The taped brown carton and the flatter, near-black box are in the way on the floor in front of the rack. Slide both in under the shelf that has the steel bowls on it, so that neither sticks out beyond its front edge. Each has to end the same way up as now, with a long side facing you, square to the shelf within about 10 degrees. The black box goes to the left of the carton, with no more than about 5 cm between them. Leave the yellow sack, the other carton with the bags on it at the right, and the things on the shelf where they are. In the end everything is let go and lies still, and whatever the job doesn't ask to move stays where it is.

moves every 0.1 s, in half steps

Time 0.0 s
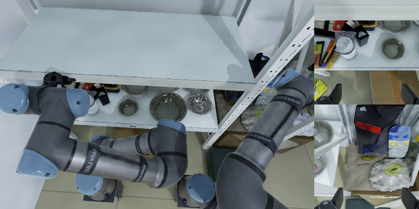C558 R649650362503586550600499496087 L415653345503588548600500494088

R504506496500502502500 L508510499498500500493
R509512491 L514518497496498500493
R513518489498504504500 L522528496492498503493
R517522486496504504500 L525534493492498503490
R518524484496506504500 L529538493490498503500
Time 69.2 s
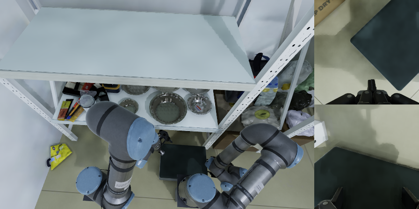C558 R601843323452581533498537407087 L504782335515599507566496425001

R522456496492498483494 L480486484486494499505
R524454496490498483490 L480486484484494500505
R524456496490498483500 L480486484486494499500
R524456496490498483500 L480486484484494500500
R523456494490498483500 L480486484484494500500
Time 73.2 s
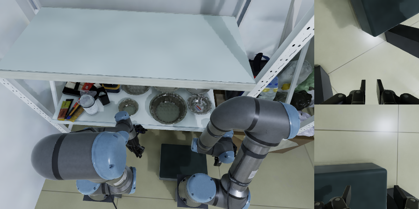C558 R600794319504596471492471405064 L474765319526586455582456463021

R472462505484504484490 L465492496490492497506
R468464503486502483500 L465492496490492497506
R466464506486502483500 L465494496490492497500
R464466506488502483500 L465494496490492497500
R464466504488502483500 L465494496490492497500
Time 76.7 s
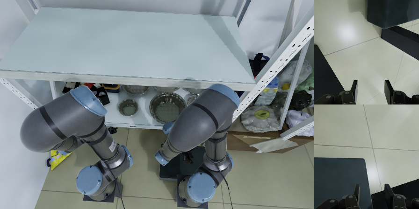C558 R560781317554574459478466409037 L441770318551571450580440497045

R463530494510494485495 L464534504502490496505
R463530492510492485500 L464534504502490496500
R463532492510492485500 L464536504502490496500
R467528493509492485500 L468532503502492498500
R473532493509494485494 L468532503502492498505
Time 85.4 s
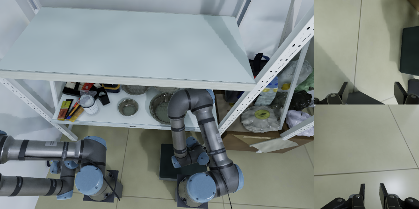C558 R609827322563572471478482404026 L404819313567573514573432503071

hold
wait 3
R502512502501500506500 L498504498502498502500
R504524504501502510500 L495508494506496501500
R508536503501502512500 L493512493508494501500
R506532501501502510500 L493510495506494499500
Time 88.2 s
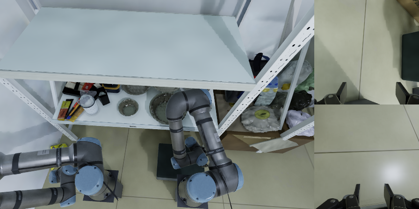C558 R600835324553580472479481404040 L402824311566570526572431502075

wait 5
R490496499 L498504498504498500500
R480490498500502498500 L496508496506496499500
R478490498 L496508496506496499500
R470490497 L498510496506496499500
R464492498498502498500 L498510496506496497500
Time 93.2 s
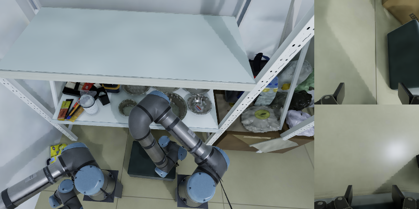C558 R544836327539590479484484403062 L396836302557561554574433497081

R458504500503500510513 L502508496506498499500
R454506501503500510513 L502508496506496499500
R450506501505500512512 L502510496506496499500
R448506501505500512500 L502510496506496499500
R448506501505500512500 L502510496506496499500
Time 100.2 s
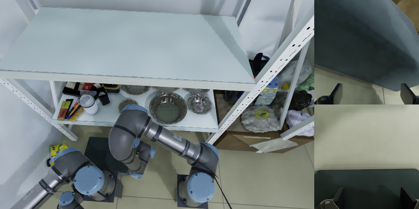C558 R452840338485599495493494400084 L396842297550552570576435494086

R476500500
R478500500500498502500
R480498500
R482498500
R484498500
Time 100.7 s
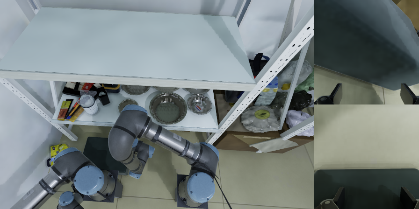C558 R449840339484599496494494400084 L396842297550552570576435494086

R486500499
R486500499
R488500499
R488500501
R488500501
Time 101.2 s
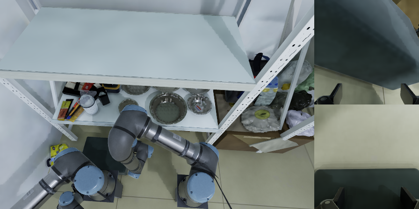C558 R448840339484599496494495400084 L396842297550552570576435494086

R488500501
R490498499
R490498499
R490498499
R490500499502500502500 L500502500
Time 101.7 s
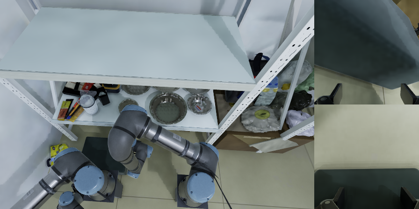C558 R446840339484599496494495400084 L396842297550552570576435494086

R490500499
R490500499
R492500499
R494500499
R496502498
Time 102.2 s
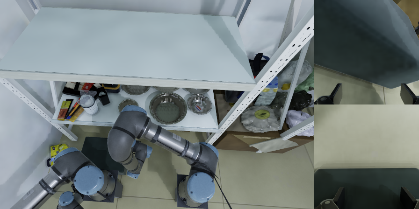C558 R445840339483599496494495400084 L396842297550552570576435494086

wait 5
R508498497 L503504512498500502500
R514492497 L504510524
R521488494 L506514534496500504500
R527484493500500498500 L506516542494502505500
R527480493 L507518544494502505500
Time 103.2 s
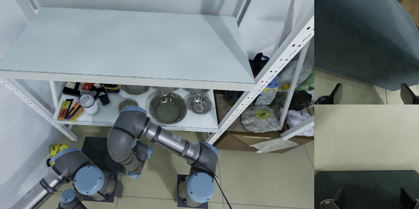C558 R446840338483599497494495400084 L396844300549553569577436495086

R527478493502500498500 L507520544494504505500
R527478493 L507520546494504505500
R524482496 L504516540494502505500
R522484496502500498500 L504512540
R520484496 L504506542
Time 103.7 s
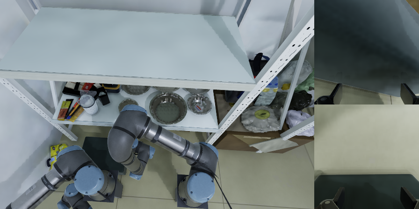C558 R450837337485599497494496400084 L397847306549557566578438496086

R520486496 L505504546498502500500
R520484496 L503502548
R518486496500500498500 L503500550498502500500
R518484496 L503500550
R518486496 L503498552
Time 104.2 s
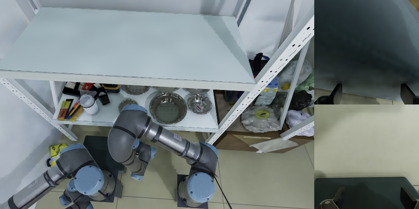C558 R453835337485599497494496400084 L397847313549558565579438496086

R516486496 L505498546498502500500
R516488498502500498500 L505498546
R516488498 L505498546
R516488498 L505498548
R514488497 L503498550
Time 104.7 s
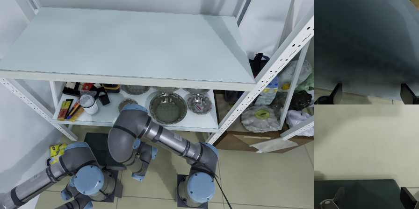C558 R455834336486599498494497400084 L398848320549559564579438496086

R514488497 L503498552
R514488497 L503496552
R514488497500500498500 L503496552500500502500
R514488499 L505496546
R514488499 L505498546
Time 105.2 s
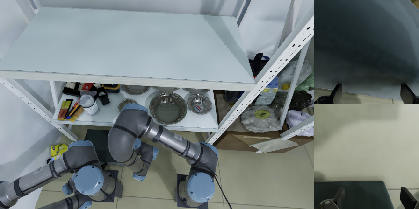C558 R457833335486599498494497400084 L398847326549559564579439496086

R514488499 L505498546
R516488496 L505498548502498502500
R516488496 L503498550
R516488496502500498500 L503498550
R516488498 L503498552502498502500
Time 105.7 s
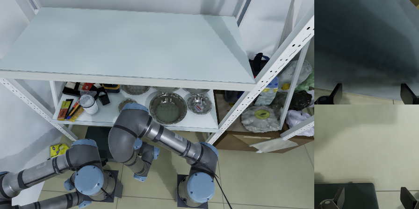C558 R459831335487599498494497400084 L399847334548559565579439496086

R516488498 L503498552
R512490499 L503498544502498502500
R512490499 L503500544502498504500
R512490497 L503500544504496504500
R514490497 L501500546504496504500
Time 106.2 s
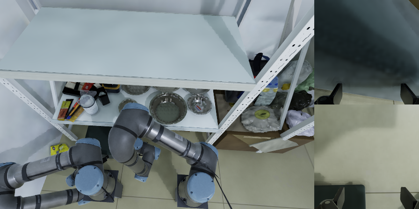C558 R461830334488599498494498400084 L399847341547559566580440496086

R514488497 L501500550504496504500
R514488497 L501498550504496504500
R514488497502500498500 L501498552504498504500
R514488499 L501498552504498504500
R512490499 L503500544
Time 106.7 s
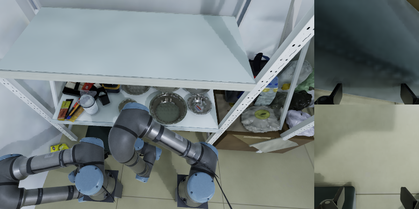C558 R463829334488599499494498400084 L399847348544558568581442497086

R512490499 L503500544504498502500
R512490497 L503500544504496502500
R512490497 L501500546506496501500
R512490497 L501498550506496501500
R514490497 L501498550506496501500
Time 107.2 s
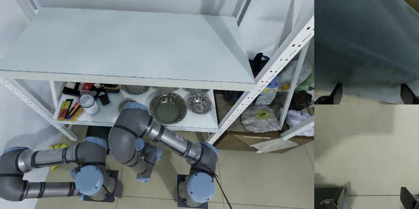C558 R465828333489599499494498400084 L400847355543557570582443497086

R514488499 L501498552506496501500
R514488499500500498500 L501498552506496503500
R512490499 L501498544506496501500
R512490499 L501498544506496501500
R512492499 L501500544506496501500
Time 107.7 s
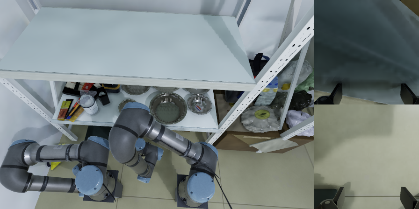C558 R466826333489599499494498400084 L400847362541555573582444497086

R512492499 L501500546506496499500
R512492499 L501500550506496499500
R512490499 L503498550506496499500
R512490499 L503498552506498499500
R512490499502500498500 L503498552506498499500
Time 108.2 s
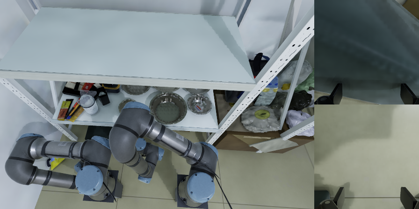C558 R468826332490599499494498400084 L400847369539553575582443497086

R510490499 L503498544506498499500
R510492499 L501498544506498499500
R510492497 L501498546506496499500
R510492497 L501498548506496497500
R510492497 L501498550506496497500
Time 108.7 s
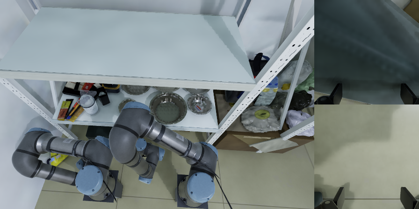C558 R469825332491600500494499400084 L400847376538551577582443497086

R510492499 L503498550506496497500
R510492499 L503498550506496497500
R510492499 L503498550506498497500
R508492499 L503498544506498497500
R508494499 L502498542506498495500
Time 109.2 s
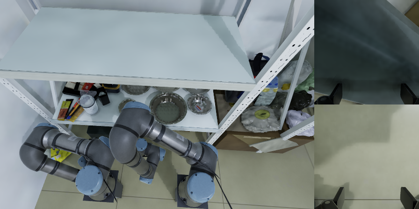C558 R470824332491600500494499400084 L400847383538548579581442497086

R506494499 L502498538
R506494499 L500498536
R506494501 L500498534
R504494502 L499496530502498498500
R504496502 L501496528
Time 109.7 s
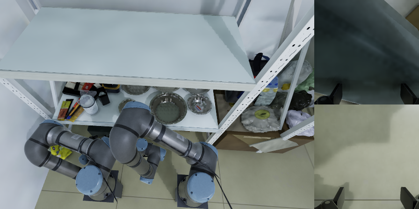C558 R471824332491600500494499400084 L400847388538546580580441496086

R504496502 L501496526504498498500
R504496500 L500498524
R504496500 L500498522
R504496500 L500498520502500498500
R504496500 L502498518
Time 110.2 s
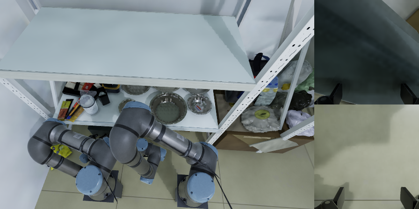C558 R471823332491600500494499400084 L401847392538545581580440496086

R502496502 L502498516
R502496502 L501498514
L499498512502500498500
L499498512
L499498510
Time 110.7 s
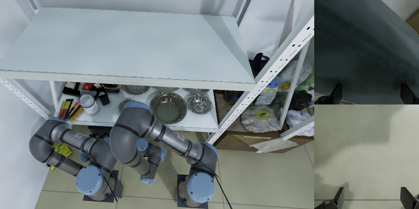C558 R471823332491600500494499400084 L401847393538544581579439496086

R502498500 L501498510
L501498510
L501498510
L501498510
R502500500 L501498510502500498500
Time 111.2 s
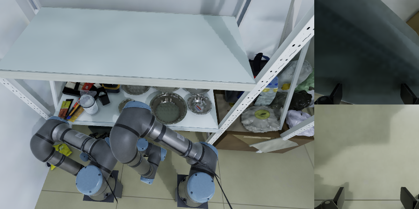C558 R472823332491600500494499400084 L401847395538544581579439496086

L501498510
L501498510
L501498510
L501498508
L501498506
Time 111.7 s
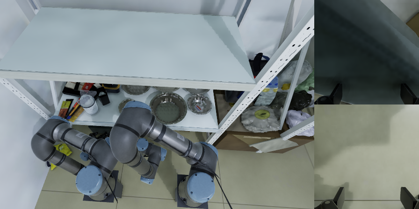C558 R472823332491600500494499400084 L401847396538543582578438496086

L500498504
hold
hold
hold
hold
L494482481
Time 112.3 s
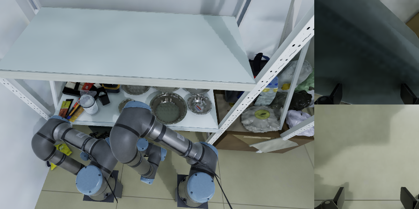C558 R472823332491600500494499400084 L401846396539543582578438496086

L488466461
L482452444
L475440434
L475438430
L474436428
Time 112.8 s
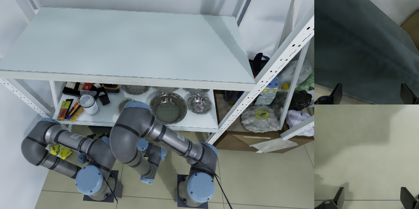C558 R472823332491600500494499400084 L399841390539543582578438495086

L476436428
L476436428
L478438428
L479438430
L479438430
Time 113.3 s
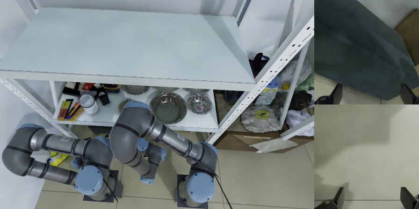C558 R472823332491600500494499400084 L396832379539543582578438496086

L481438432
L484454447
L490468465
L494480479
L497490488
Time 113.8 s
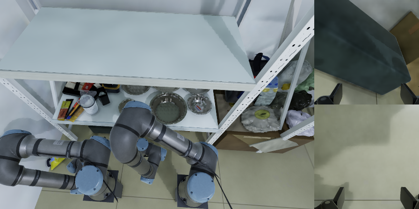C558 R472823332491600500494499400084 L393825371539543582578438495086

L497494494
L498496496
L498498498
hold
hold
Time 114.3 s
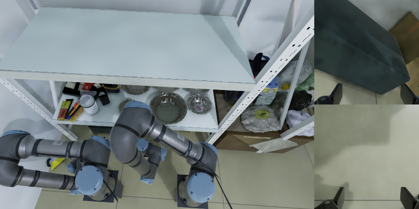C558 R472823332491600500494499400084 L393824371539543582578438495086

hold
hold
hold
hold
hold
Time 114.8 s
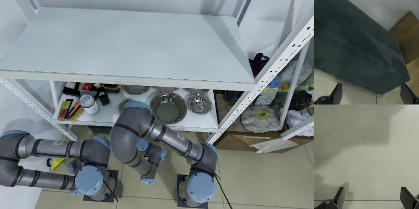C558 R472823332491600500494499400084 L393824371539543582578438496086

hold
hold
hold
hold
hold
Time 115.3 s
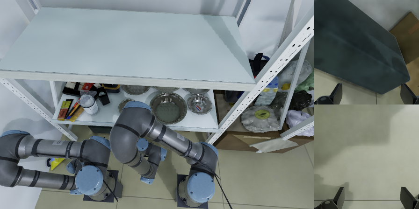C558 R472823332491600500494499400084 L393824371539543582578438496086

done
